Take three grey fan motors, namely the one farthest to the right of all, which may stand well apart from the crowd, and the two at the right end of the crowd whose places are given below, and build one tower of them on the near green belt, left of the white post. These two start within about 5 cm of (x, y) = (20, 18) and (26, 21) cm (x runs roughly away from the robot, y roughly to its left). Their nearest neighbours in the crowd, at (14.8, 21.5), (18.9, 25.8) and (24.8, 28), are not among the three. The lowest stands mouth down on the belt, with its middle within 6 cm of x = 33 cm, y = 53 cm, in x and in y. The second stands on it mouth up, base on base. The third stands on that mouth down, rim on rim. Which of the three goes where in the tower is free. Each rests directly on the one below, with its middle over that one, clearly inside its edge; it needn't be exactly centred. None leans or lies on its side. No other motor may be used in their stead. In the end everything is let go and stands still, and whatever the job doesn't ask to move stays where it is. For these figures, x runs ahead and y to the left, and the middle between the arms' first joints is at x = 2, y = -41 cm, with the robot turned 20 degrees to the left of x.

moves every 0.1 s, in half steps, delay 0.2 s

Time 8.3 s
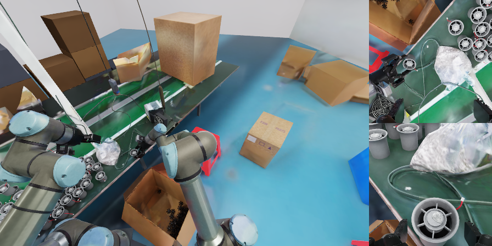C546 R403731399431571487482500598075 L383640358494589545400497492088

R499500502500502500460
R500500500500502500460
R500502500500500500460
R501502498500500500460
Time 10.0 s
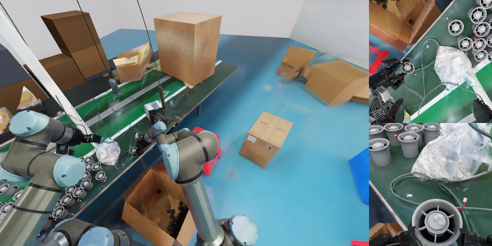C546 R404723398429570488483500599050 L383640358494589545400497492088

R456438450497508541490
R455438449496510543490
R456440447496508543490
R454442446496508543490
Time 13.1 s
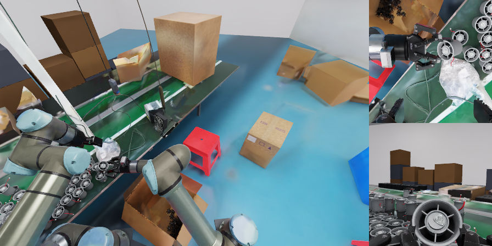C546 R370700357400500500500500600050 L382651358503594533400504498088

L462614496475508448500
L456604498485504442500
L451590499496498440500
L443576499506494444500
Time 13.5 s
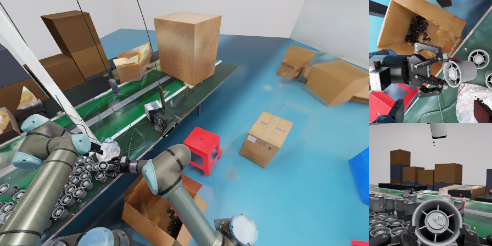C546 R370700357400500500500500600050 L376671358531594514405531502088

L441562499511490450500
L442548501514488457500
L452534500514488468500
L468520498509490479500
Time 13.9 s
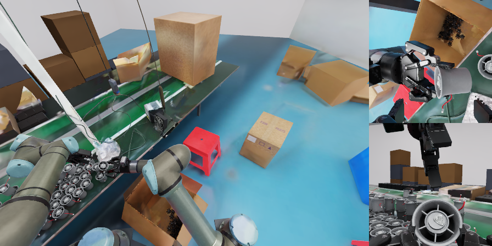C546 R370700357400500500500500600050 L366685358561577518421562501088

L486508500504496493500
L496504499
hold
hold
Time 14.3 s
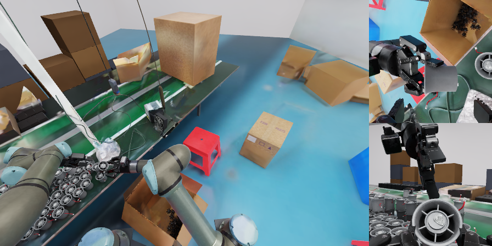C546 R370700357400500500500500600050 L361688358568568526429571500088

hold
R500500500543500500490
R500500500589500499490
R500500500623500499490
R500498500623500499490
R500496500621500500490
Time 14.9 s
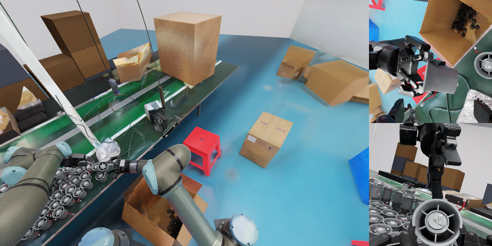C546 R370700357400500500500466594050 L360688358568569525429570501088

R500496500621500500490
R500498500621500500490
R500498500623500499490
R500498500623500499490
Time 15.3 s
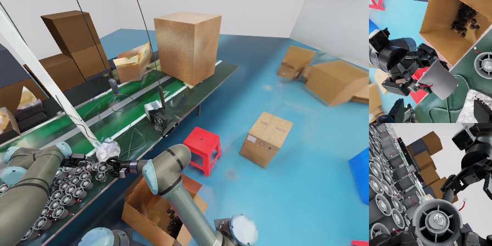C546 R370700357400500500500409542050 L360688358568569525429570501088

R498500499621500500490
R498498499621500500490
R498498499621500500490
R501500498623502499490
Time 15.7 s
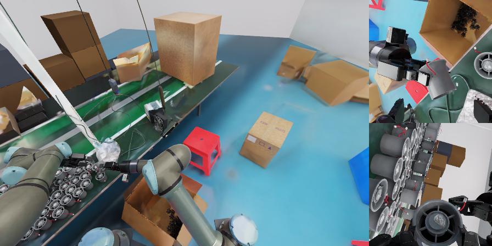C546 R370700357400500500500406466050 L360688358568569525429570501088

R501498498621502500490
R501498498621500500490
R498498499620500499490
R484486499578500498490
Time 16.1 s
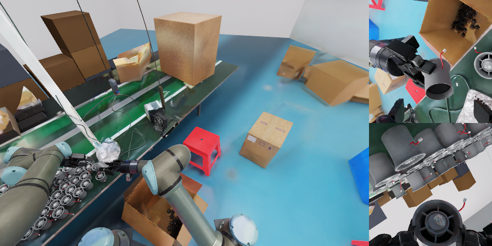C546 R370700357400500501499458409050 L360688358568569525429570501088

R471474500532500499490
R463462498
R467462500
R471466500
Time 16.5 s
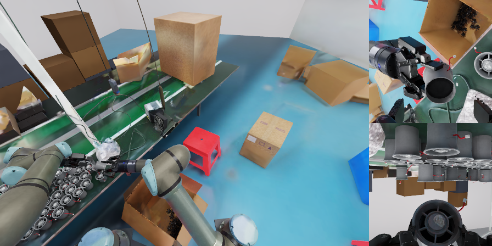C546 R367698357400500500500500400050 L360688358568569525429570501088

R474470500
R475472498
R475472498
R486480500
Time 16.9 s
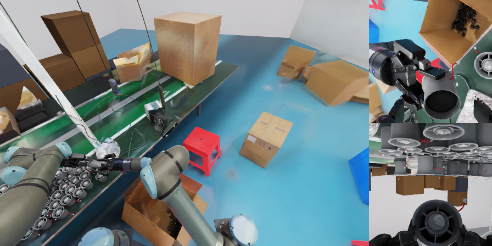C546 R362692357400500500500500400050 L360688358568569525429570501088

R493490500
R500496500
hold
hold
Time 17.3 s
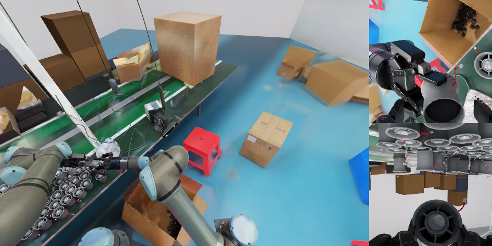C546 R359690357400500500500500400050 L360688358568569525429570500088

hold
hold
L497502501
L497504501
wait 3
L500500500500500500460
L500500500500500500460
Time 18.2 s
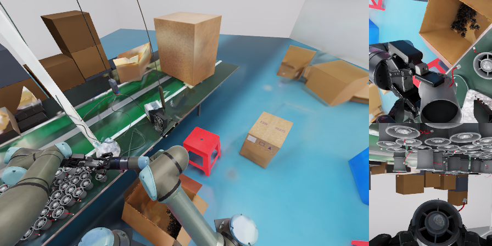C546 R359689357400500500500500400050 L360689358568569525429570500088

L500500500500500500460
L500500500500500500460
L500500500500500500460
L500498500499500497460
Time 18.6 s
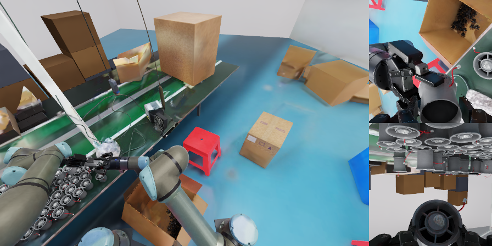C546 R359689357400500500500500400050 L360689358568569525429570500052

L500498500499500497460
L500498500500500500460
hold
hold
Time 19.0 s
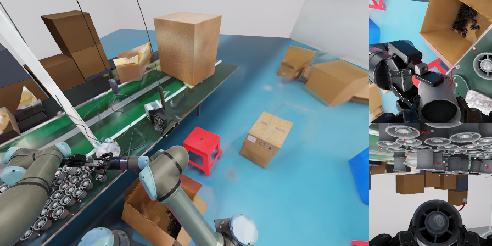C546 R359689357400500500500500400050 L360689358569568525430571500048

hold
hold
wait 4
R500500500500500500538
R500500500500500500538
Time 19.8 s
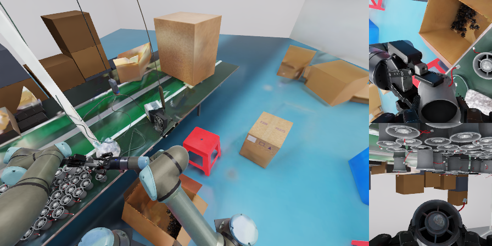C546 R359689357400500500500500400050 L360689358568569525429570500048

R500500500500500500538
R500500500500500500530
R522486500500500500517
R546470499
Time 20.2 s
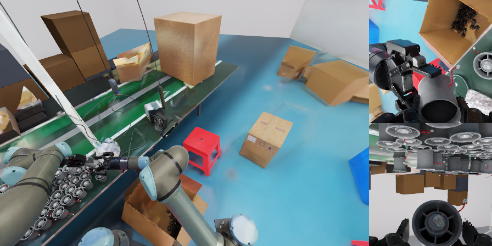C546 R359689357400500500500500400077 L360689358568568525429571500048

R577448500497500501500
R591440500
R601434499483500501500
R601436499471500500500
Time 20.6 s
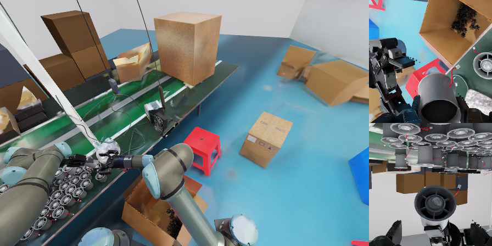C546 R368684357400500500500499400087 L360689358568569525429571500048

R601436499460500500500
R598436500460500500500
R598436500457500500500
R598438500457500500500
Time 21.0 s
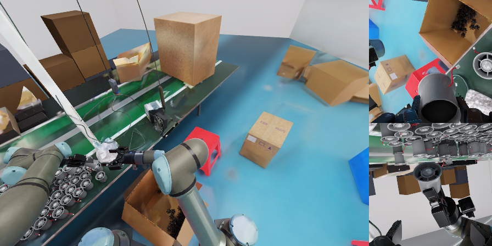C546 R387672357400500500500480402087 L360689358568569525429570500048

R595440500460500500500
R591442500461500501500
R574452500468500501500
R560462499474500500500
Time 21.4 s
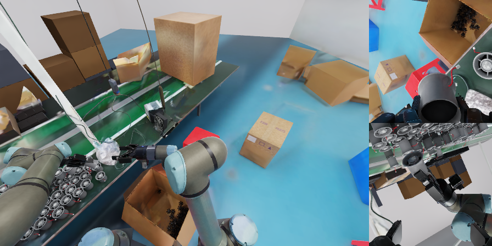C546 R405661357400500500499455411087 L360689358568569525429570500048

R532480499487500498500
R513492499
hold
hold
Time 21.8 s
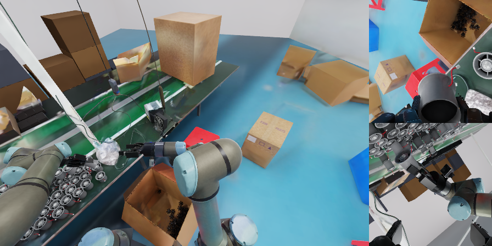C546 R414654357400500501499442418087 L360689358568569525429570500048

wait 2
L493502507
L465508528505504508490
L428518556508512517490
L389530585513518528490
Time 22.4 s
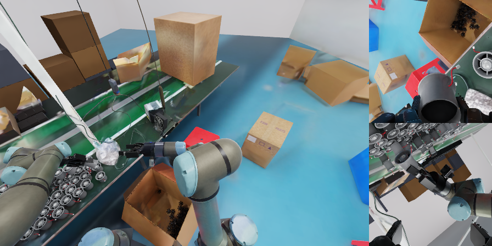C546 R414654357400501501499442418087 L359689359568569526429570501048

L359542606513522535490
L332556622514524540490
L312570631514528545490
L301584633513530546490
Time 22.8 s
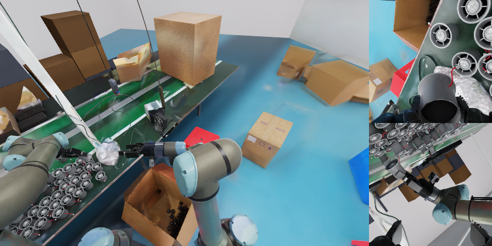C546 R414655357400501501499442418087 L338694375557578524418555515048

L300594627513530546490
L305600619511528545490
L318602603508526543490
L339596586504524538490
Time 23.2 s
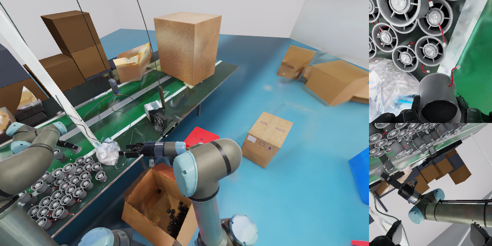C546 R414655357400501501499442418087 L302708399536590523410527535048

L366586566503520533490
L400568547501514524490
L439546527500508514490
L473522511498504506490
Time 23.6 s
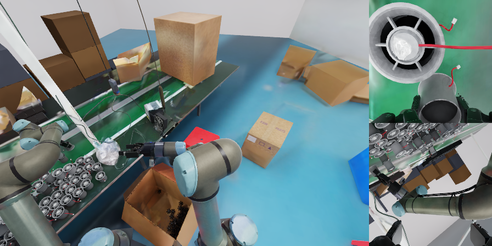C546 R414655357400501501499442418087 L273724414517596523413504548048

L494510501
L500504500
L503504499
L503506499
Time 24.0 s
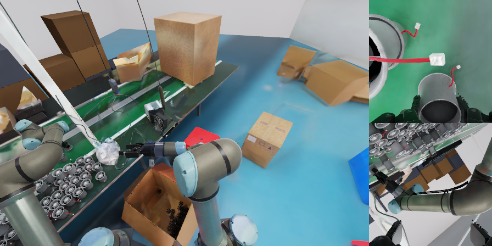C546 R414655357400501501499442418087 L267728417513597522414500551048

L503506499
L503506499
L503504499
hold
hold
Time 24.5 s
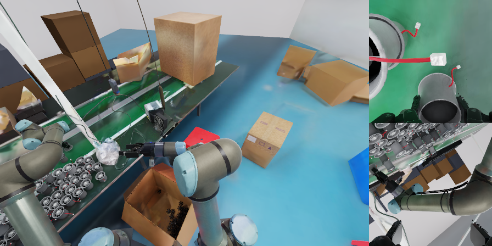C546 R414655357400501501499442418087 L267728417513597522414500551048

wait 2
L500502500
L500504500
hold
L500504500
L500504500
L500504500
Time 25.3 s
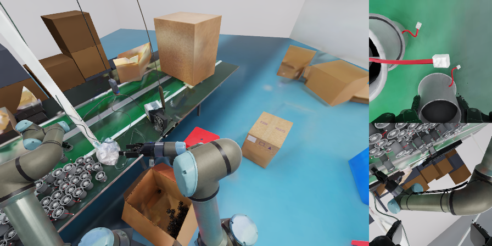C546 R414655357400501501499442418087 L268729417513597522414500551048

L500504500
L500504500
L500504500
L500504500
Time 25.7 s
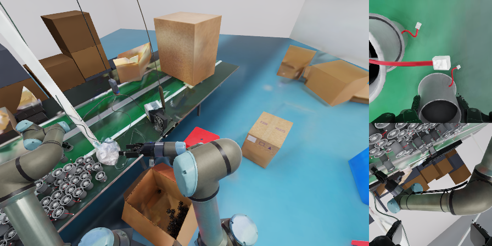C546 R414655357400501501499442418087 L268730417513597522414500551048

L500504500
L500506500
L500506500
L500504500
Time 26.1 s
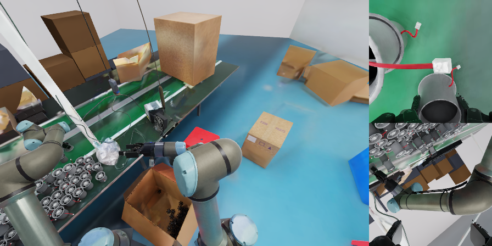C546 R414655357400501501499442418087 L268730417513597522414500551048

L500504500
hold
L500504500
L500504500
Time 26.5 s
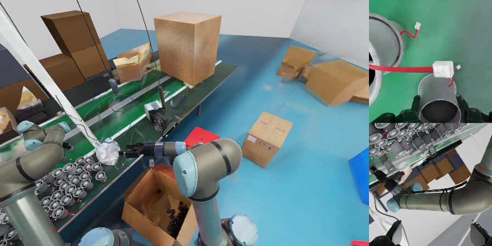C546 R414655357400501501499442418087 L268731417513597522414500551048

L500504500
L500504500
L500504500
L500506500
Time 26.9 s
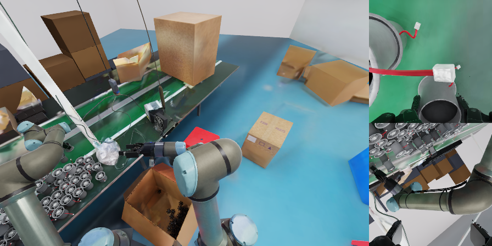C546 R414655357400501501499442418087 L268732417513597522414500551048

L500504500
L500500500
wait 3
L500500500500500500529
L500500500500500500529
L500500500500500500529
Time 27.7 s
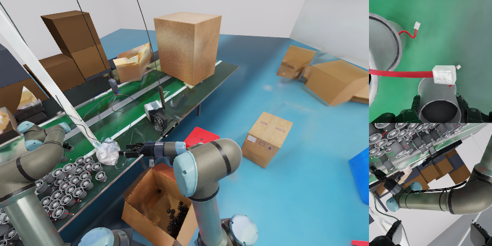C546 R414655357400501501499442418087 L268732417513597522414500551048

L500500500500500500521
L496476495500500500510
L495452490
L488418482
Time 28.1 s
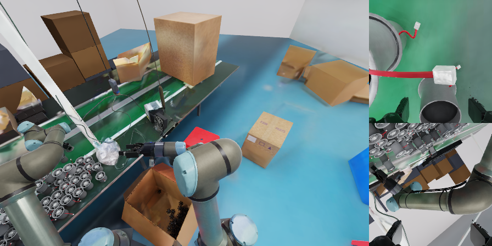C546 R414655357400501501499442418087 L268732417513597522414500551077

L485398479
L484392477
L486394477
L488412482
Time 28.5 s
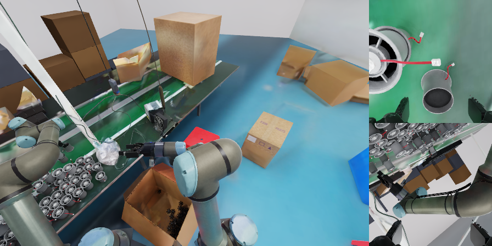C546 R414655357400501501499442418087 L266719413513597521414501551077

L491428485
L495460492
L498480496
L497494501
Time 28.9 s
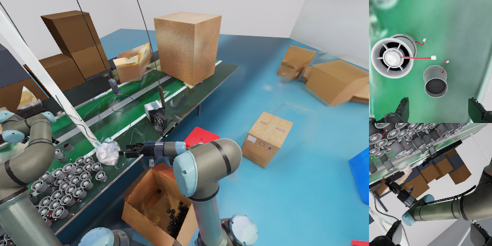C546 R414655357400501501499442418087 L264704410513597521414501551077

L497494501
L498494499
hold
hold
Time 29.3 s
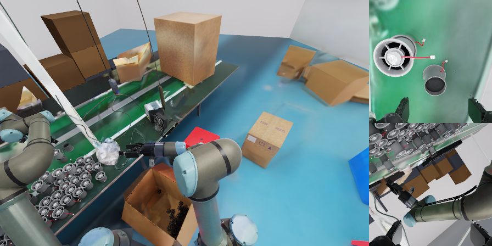C546 R414655357400501501499442418087 L264703410513597522414500551077

hold
hold
L510500495
L521500490500502500500
L530498486
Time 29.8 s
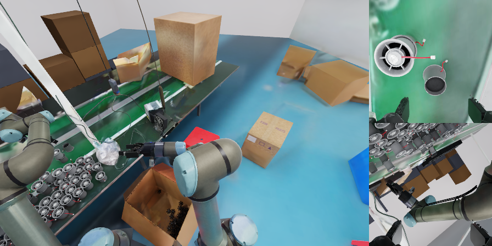C546 R414655357400501501499442418087 L264703410513597522414500551077

L530498486500504500500
L524498489
L523498491500504500500
L525498490502504501500
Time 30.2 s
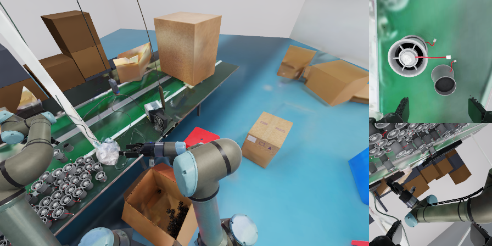C546 R414655357400501501499442418087 L269703407513597521415500552077

L530498486
L530498486500504500500
L530498486
L529500488500504500500
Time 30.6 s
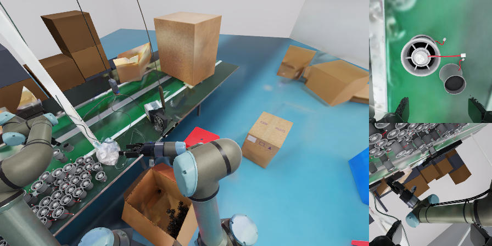C546 R414655357400501501499442418087 L273703405514597521416500554077

L530500486502504501500
L523498491
L523498491500504500500
L524498489
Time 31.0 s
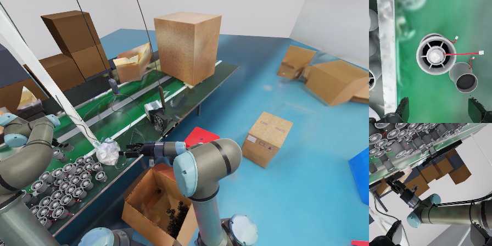C546 R414655357400501501499442418087 L278703402514597521417500556077

L530500486500504500500
L530498486
L529498488500504500500
L530498486
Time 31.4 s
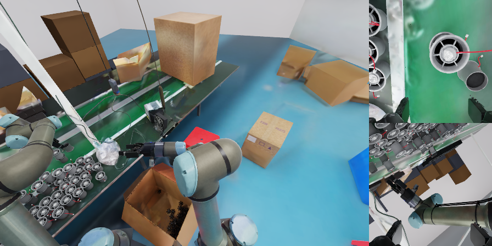C546 R414655357400501501499442418087 L283703400515597521418500557077

L530500486500504500500
L525500488
L524500489502504501500
L527500489502504501500
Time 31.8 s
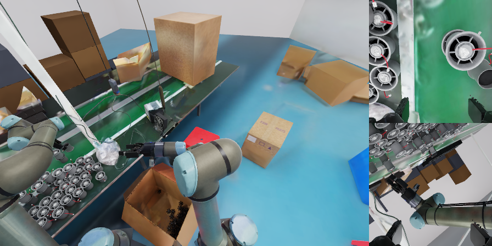C546 R414655357400501501499442418087 L288703397515597520419501559077

L530500486500506500500
L529500488
L529502488500504500500
L530502486
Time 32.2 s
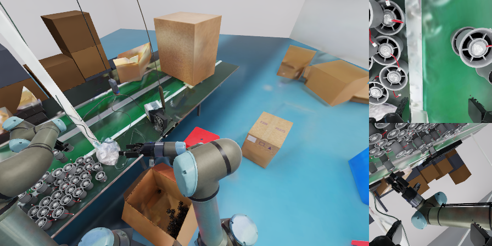C546 R414655357400501501499442418087 L293703394516597520421500561077

L530502486500504500500
L527500489
L525504490500504500500
L527504489
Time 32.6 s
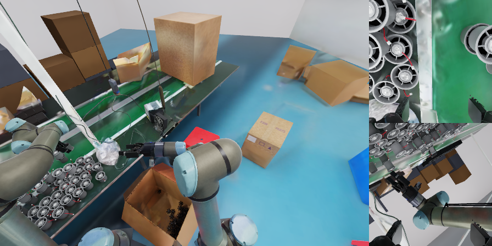C546 R414655357400501501499442418087 L298703392516597520422500562077

L529506488502504501500
L529504488502504501500
L529506488500506500500
L529504488
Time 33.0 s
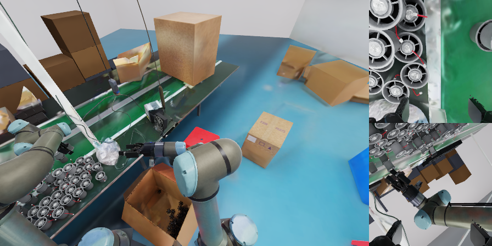C546 R414655357400501501499442418087 L303704389516597520423500564077

L530506486500504500500
L525504488
L524506489500504500500
L525506490
